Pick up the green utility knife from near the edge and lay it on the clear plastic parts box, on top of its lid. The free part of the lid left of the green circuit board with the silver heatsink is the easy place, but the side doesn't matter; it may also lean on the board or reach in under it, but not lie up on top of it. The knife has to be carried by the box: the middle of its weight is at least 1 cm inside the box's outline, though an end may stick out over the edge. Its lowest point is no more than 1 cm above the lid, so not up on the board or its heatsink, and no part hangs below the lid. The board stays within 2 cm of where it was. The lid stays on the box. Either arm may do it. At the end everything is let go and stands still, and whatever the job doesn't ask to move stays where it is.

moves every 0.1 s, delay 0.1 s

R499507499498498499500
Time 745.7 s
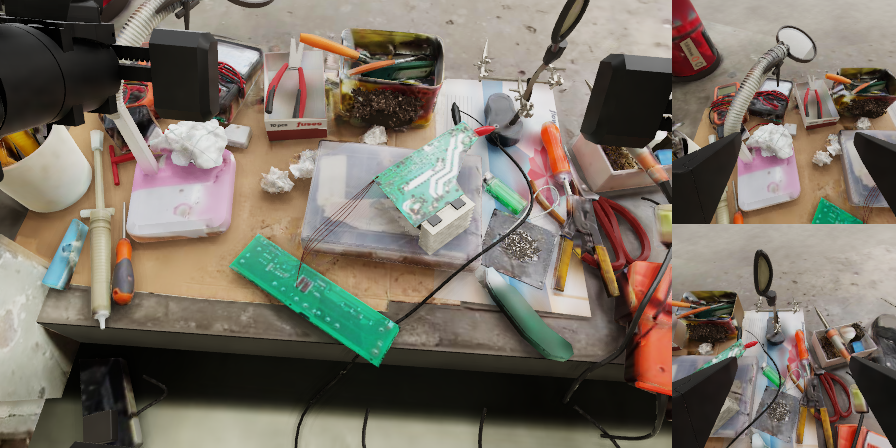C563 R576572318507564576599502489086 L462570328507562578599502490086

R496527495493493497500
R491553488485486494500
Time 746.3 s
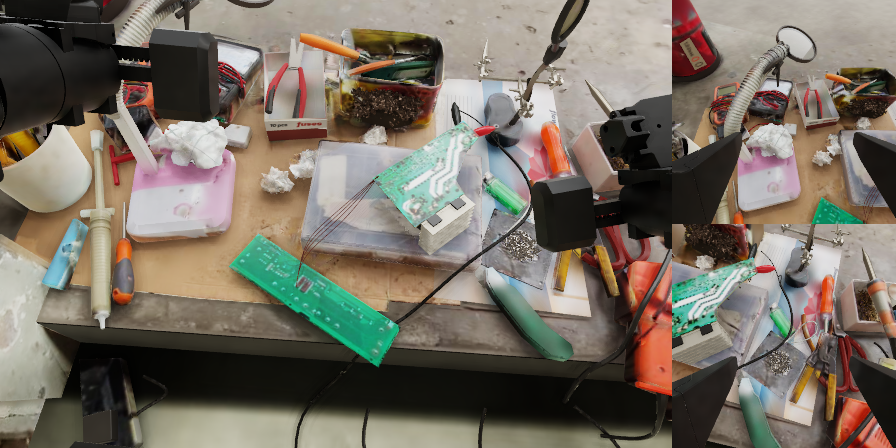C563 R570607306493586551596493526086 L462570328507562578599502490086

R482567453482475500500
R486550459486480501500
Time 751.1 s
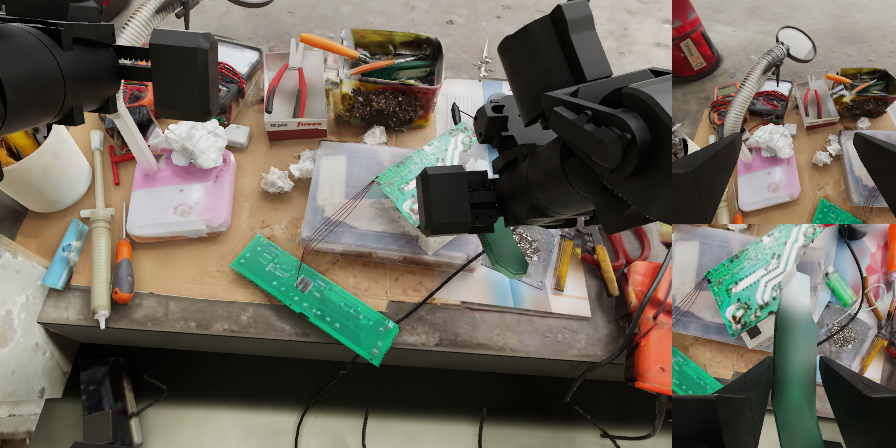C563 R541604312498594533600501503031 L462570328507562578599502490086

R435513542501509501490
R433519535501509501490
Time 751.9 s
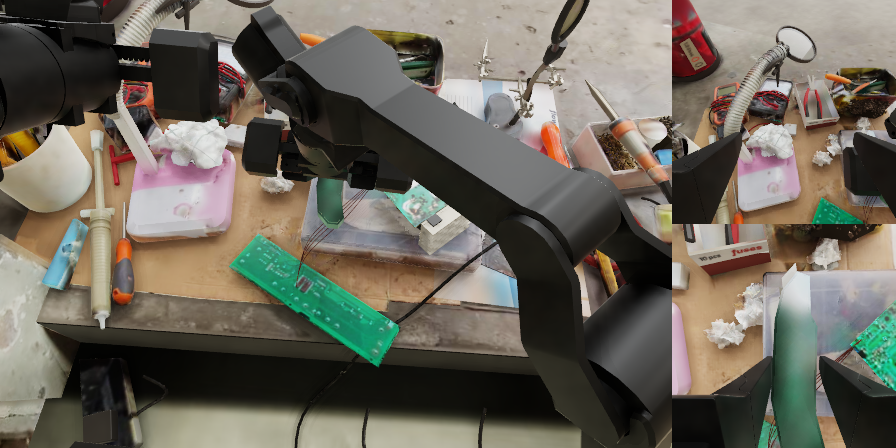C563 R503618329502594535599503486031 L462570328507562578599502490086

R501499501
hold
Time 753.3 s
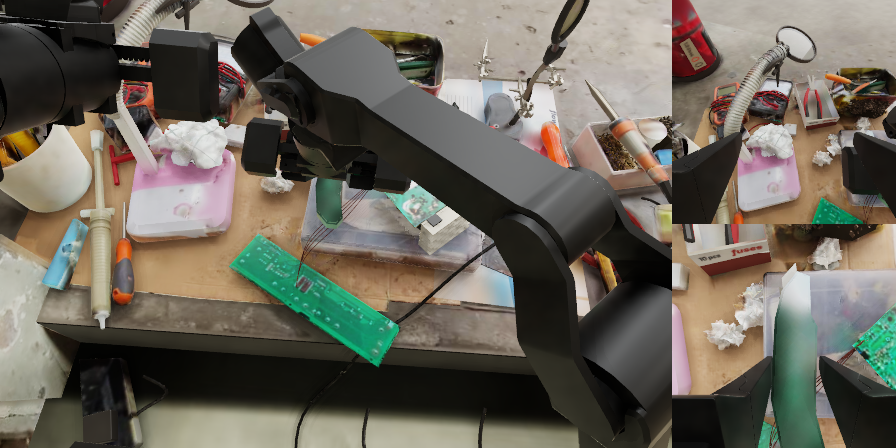C563 R503619329502594535599503486031 L462570328507562578599502490086

R499510498500499499490
R500509499
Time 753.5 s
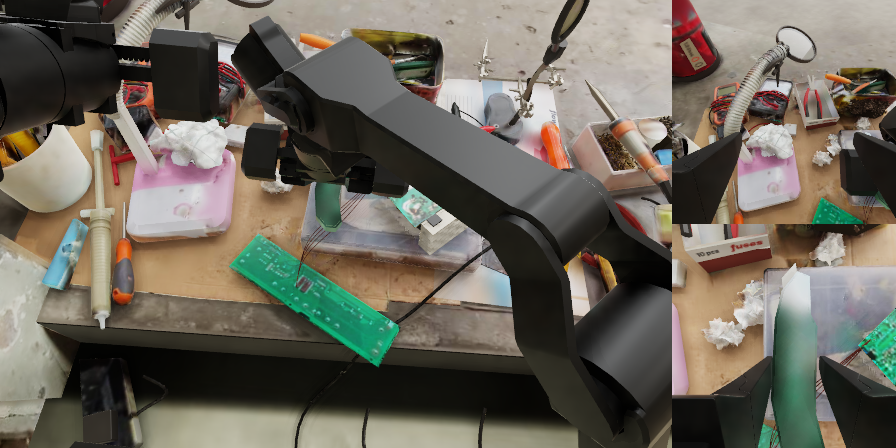C563 R503621329502593536599503486031 L462570328507562578599502490086

R499509499
R499507498
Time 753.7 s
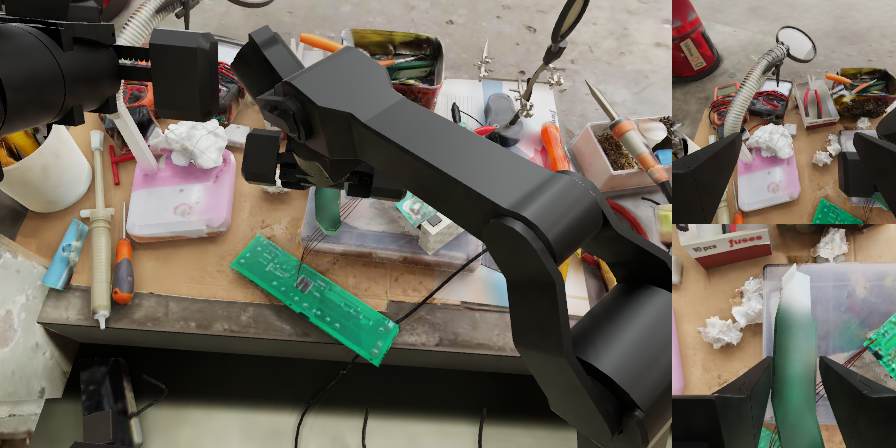C563 R502622329502593536599503486031 L462570328507562578599502490086

R500507499
R500506499
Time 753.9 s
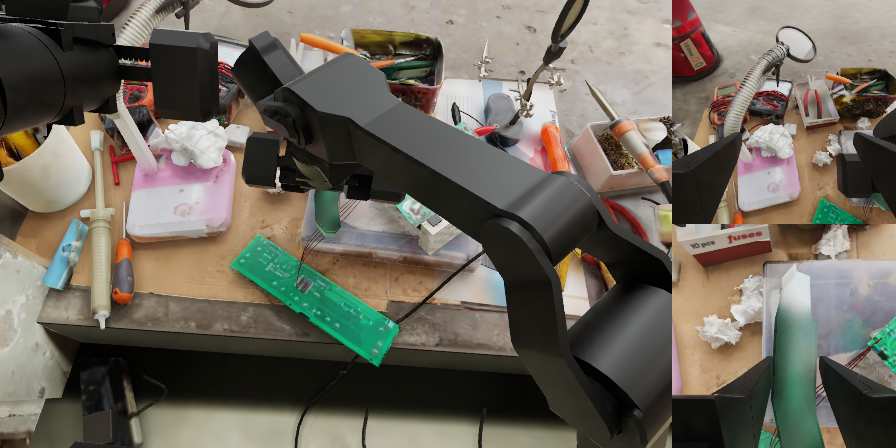C563 R502624328502593536599503487031 L462570328507562578599502490086

R500505500
R501505500
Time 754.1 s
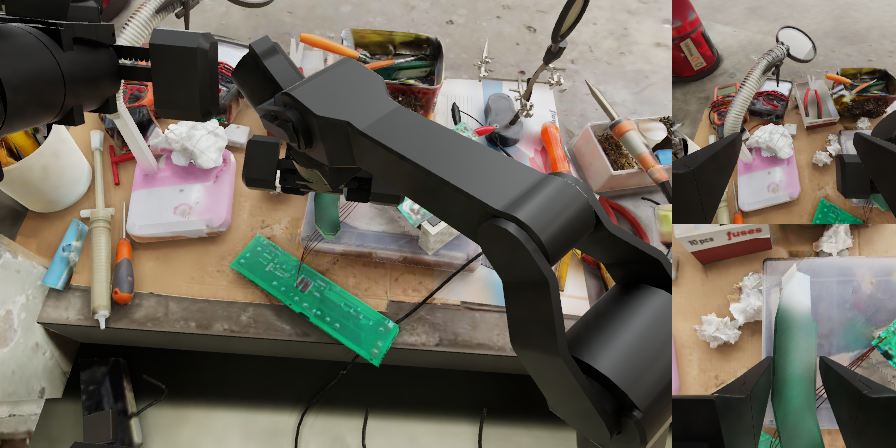C563 R502624328502593536599503487031 L462570328507562578599502490086

R501506500
R500505499
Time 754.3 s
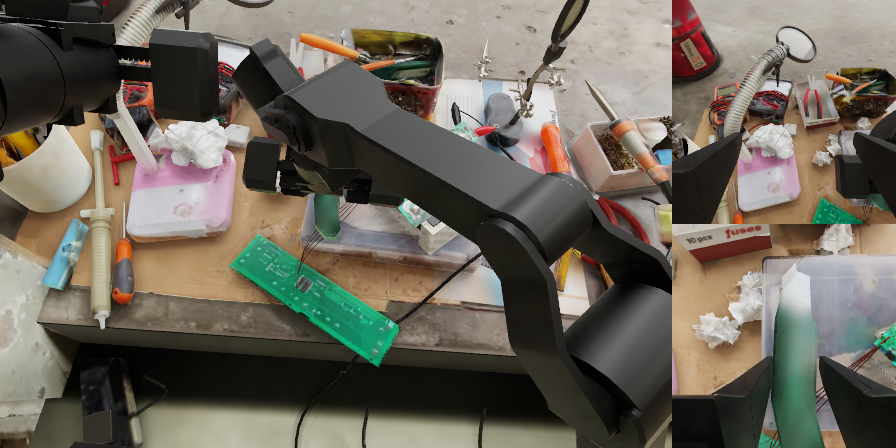C563 R502625328502593536599503487031 L462570328507562578599502490086

R500506499
R501506500
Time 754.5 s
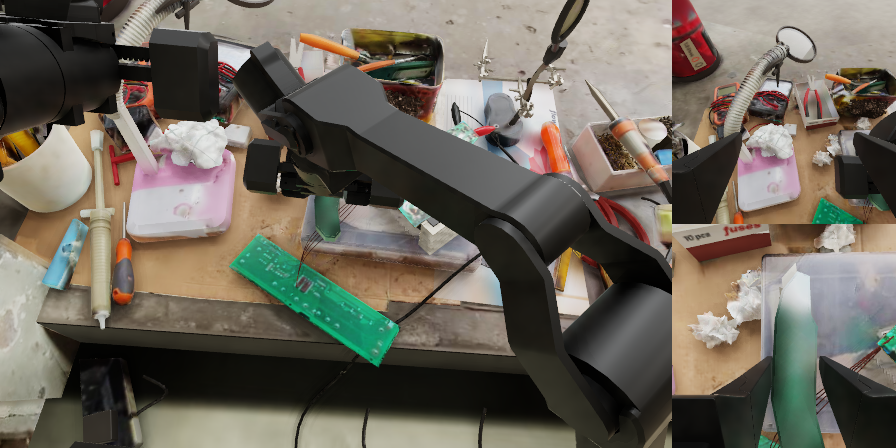C563 R502626328502593536599503487031 L462569328507562578599502490086

R500506500
R500505500
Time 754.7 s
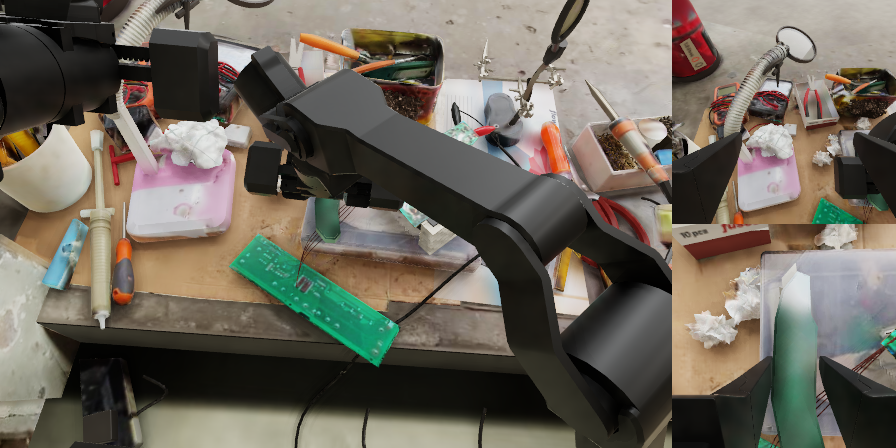C563 R502627328502593536599503487031 L462569328507562578599502490086

R500505500
R501506499
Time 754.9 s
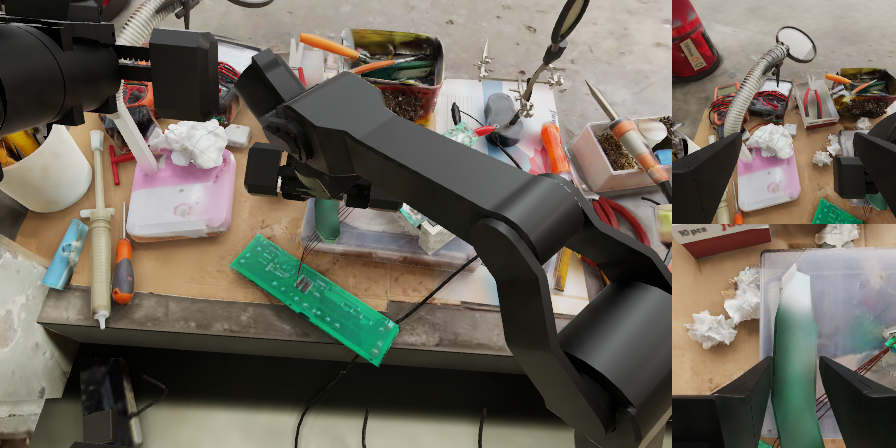C563 R502628328502593536599503487031 L462569328507562578599502490086

R501505499
R501503500
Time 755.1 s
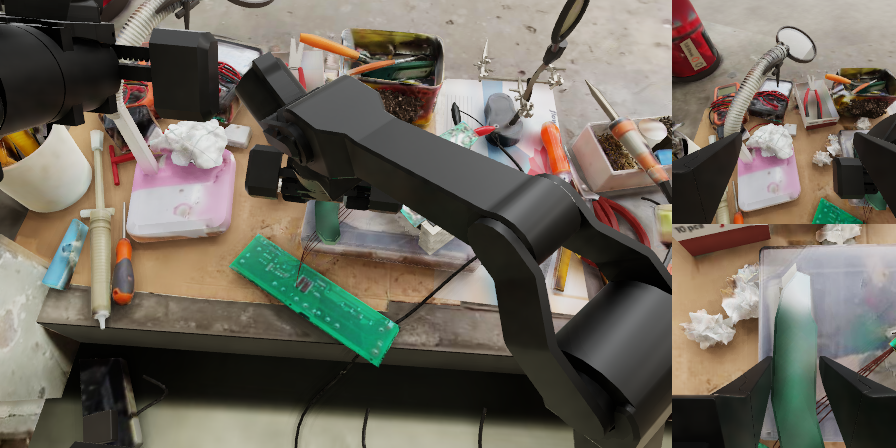C563 R502629328502593536599503487031 L462569328507562578599502490086

hold
hold
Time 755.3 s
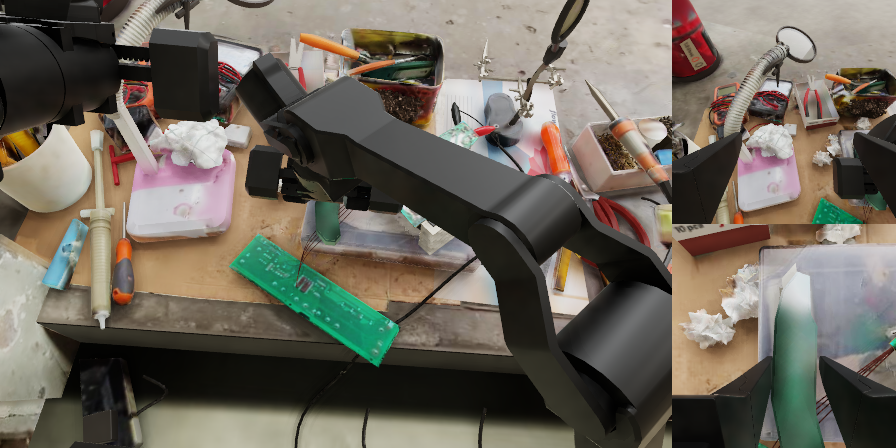C563 R502629328502593536599503487031 L462569328507562578599502490086

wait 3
R500500499500500500515
R500500499500500500515
R500501500500500500515
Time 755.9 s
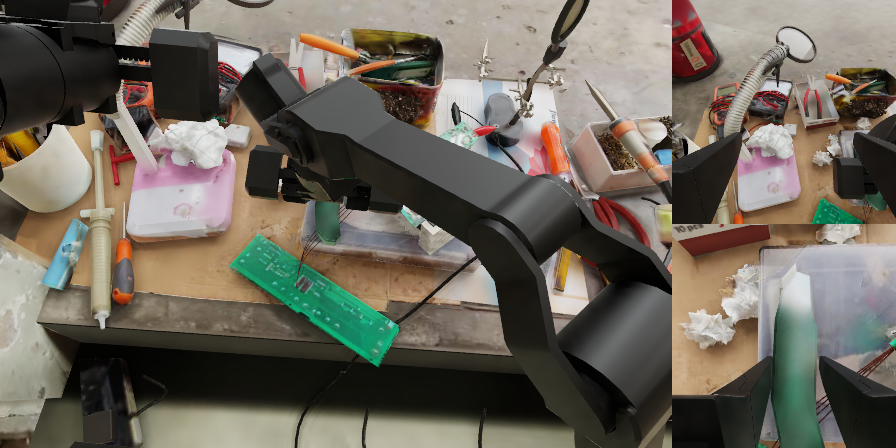C563 R502629328503593536599502486045 L462569328507562578599502490086

hold
hold
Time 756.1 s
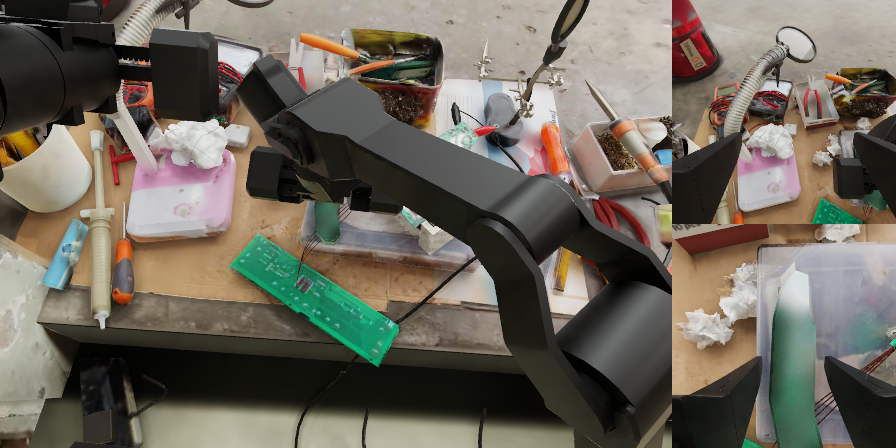C563 R502629328503593536599502486046 L462569328507562578599502490086

hold
hold
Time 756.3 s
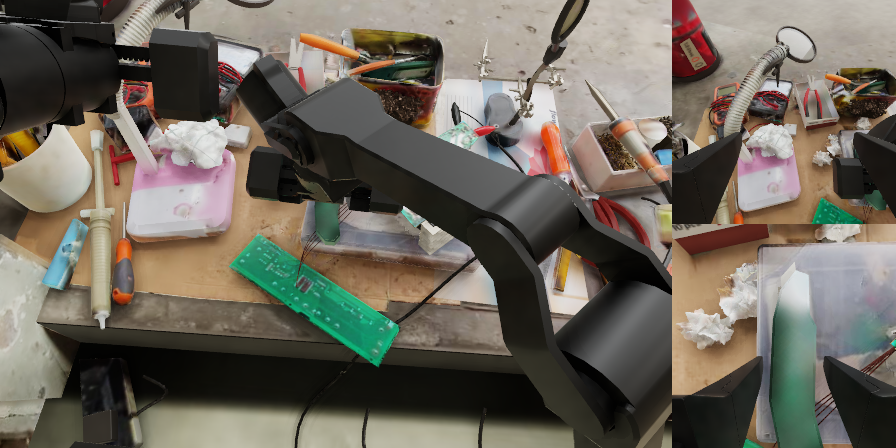C563 R502629328503593536599502486046 L462569328507562578599502490086

hold
R500488500
R500477500
R502470497
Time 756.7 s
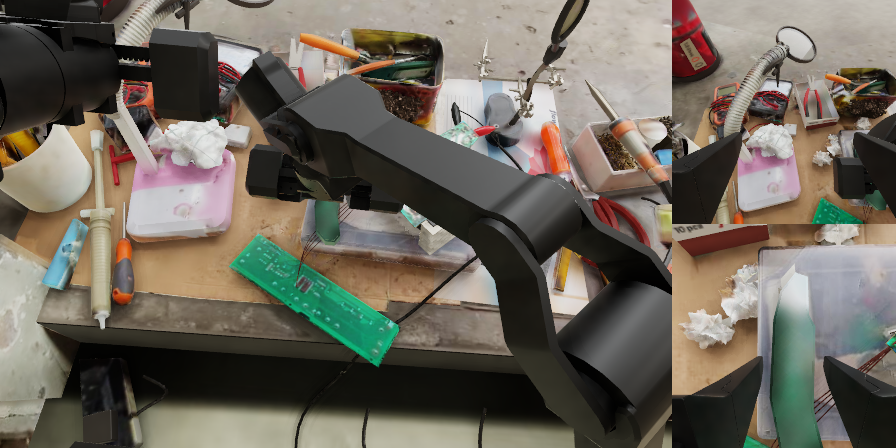C563 R502625328503593536599502486046 L462569328507562578599502490086

R504468494
R507471488
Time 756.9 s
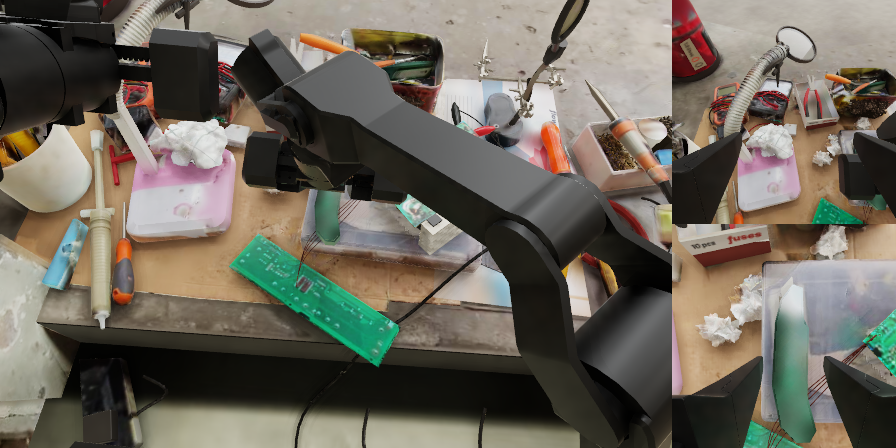C563 R503619327502593536599502487046 L462569328507562578599502490086

R510475485
R507487490
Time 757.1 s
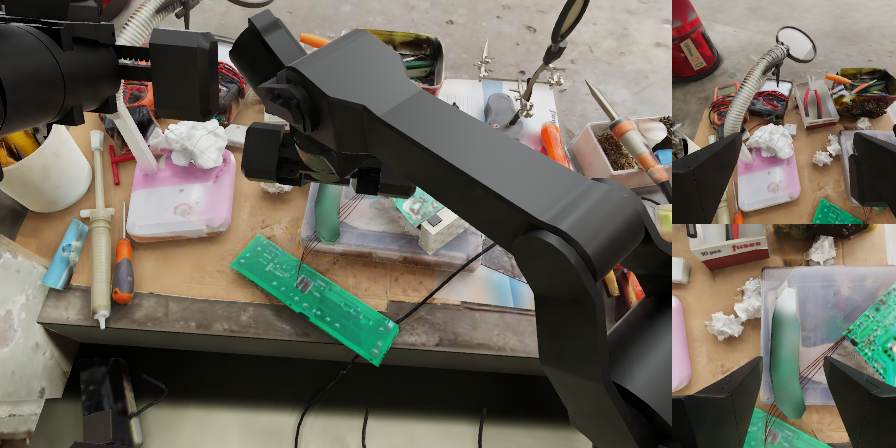C563 R505613324502593536599503487046 L462569328507562578599502490086

R503497497
hold
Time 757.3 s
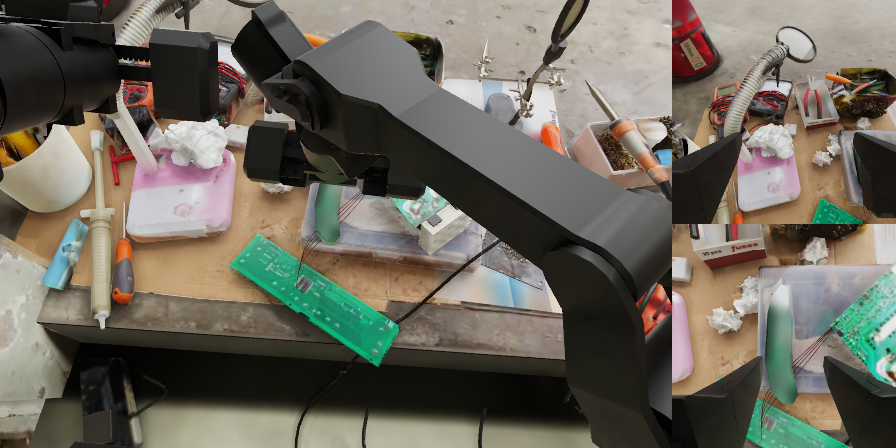C563 R505612323502593536599503487046 L462569328507562578599502490086

hold
hold
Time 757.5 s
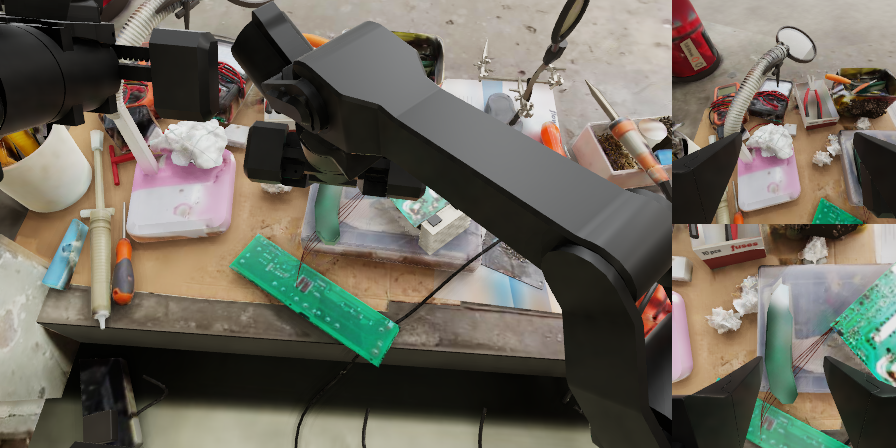C563 R505612323502593536599503487046 L462569328507562578599502490086

hold
hold
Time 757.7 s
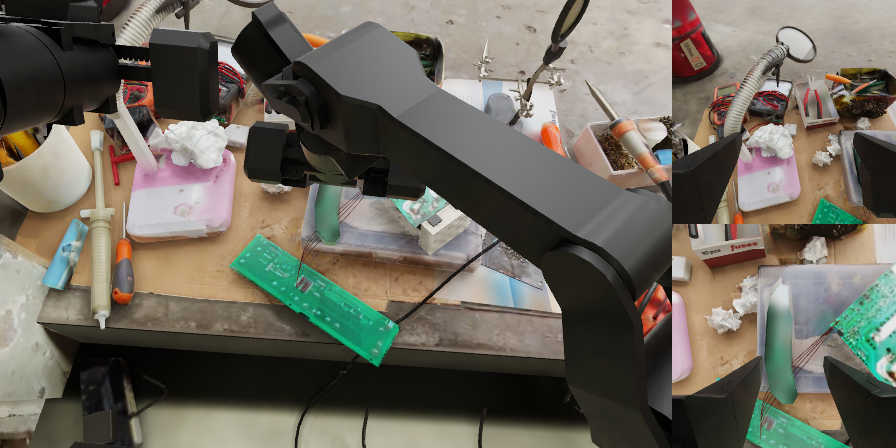C563 R505612323502593536599503487046 L462569328507562578599502490086

hold
hold
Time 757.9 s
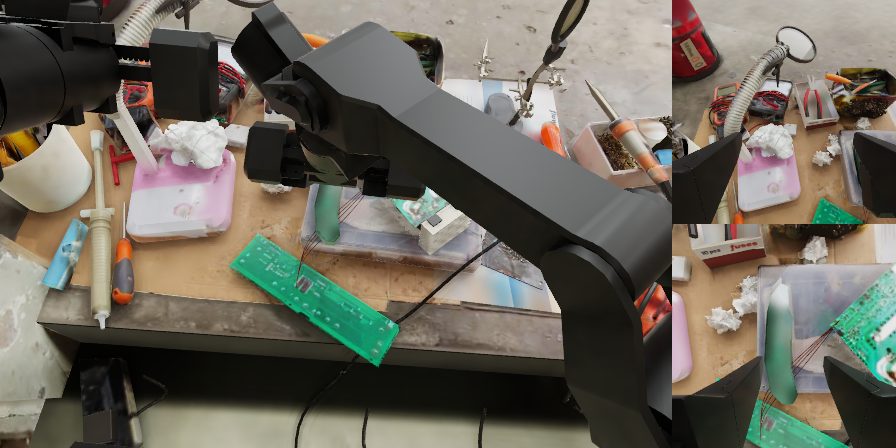C563 R505612323502593536599503487046 L462569328507562578599502490086

hold
hold
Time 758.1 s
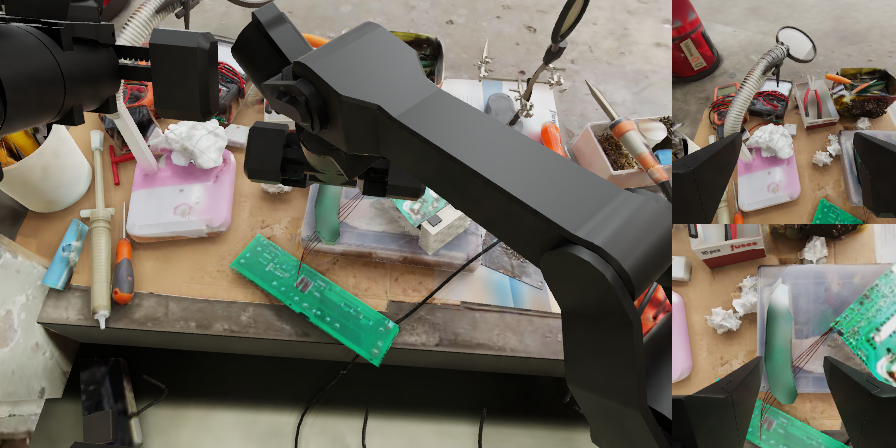C563 R505612323502593536599503487046 L462569328507562578599502490086

hold
hold
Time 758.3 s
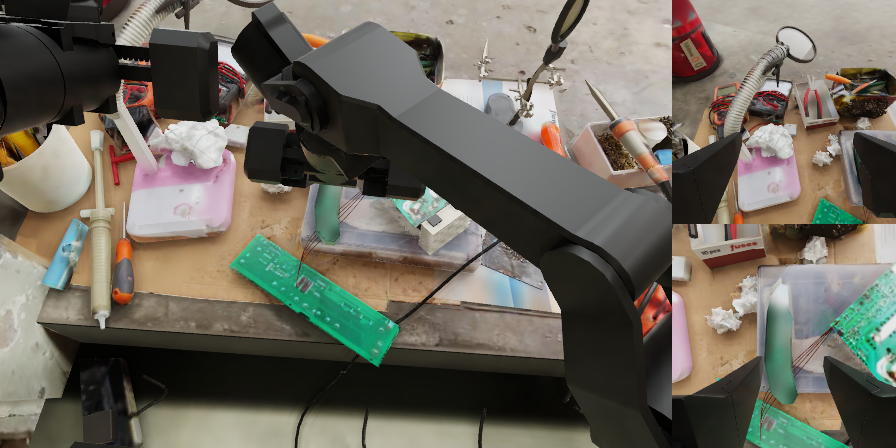C563 R505612323502593536599503487046 L462569328507562578599502490086

hold
hold
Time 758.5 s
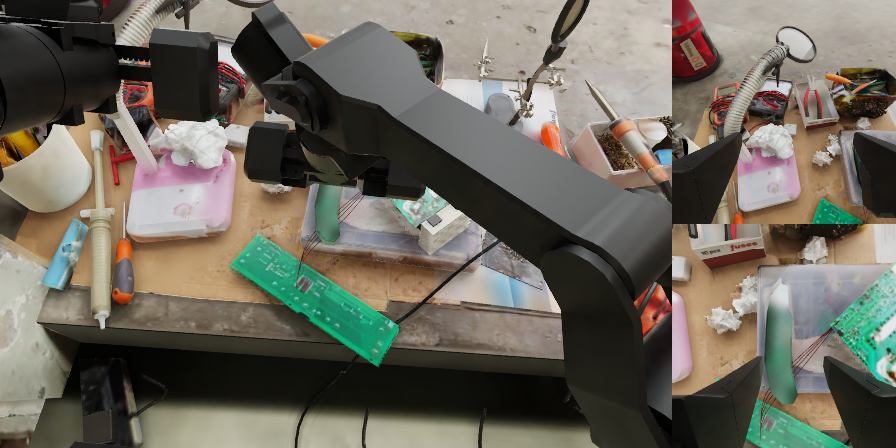C563 R505612323502593536599503487046 L462569328507562578599502490086

done
